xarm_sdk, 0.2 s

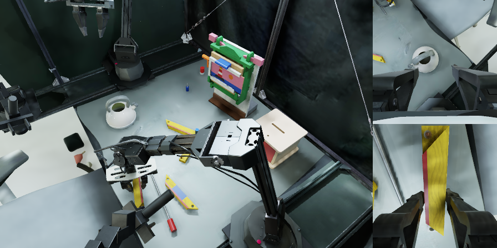R -248 -126 37, 0 -1 -100, -94 33 0, 26. L -149 301 362, -33 -34 -88, -71 71 -1, 48. Camera -311 -529 794, 35 55 -76, 84 -55 -1
right.set_servo_cartesian([-247.5, -126.2, 37.2, -179.8, -0.4, -109.4])
right.set_gripper_position(355)
left.set_servo_cartesian([-149.4, 301.5, 361.9, -179.6, -28.4, -135.3])
left.set_gripper_position(656)

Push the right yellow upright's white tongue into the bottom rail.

right.set_servo_cartesian([-239.0, -97.6, 59.7, -180.2, -0.3, -113.8])
right.set_gripper_position(0)
left.set_servo_cartesian([-149.4, 301.5, 361.9, -179.5, -28.3, -135.2])
left.set_gripper_position(655)
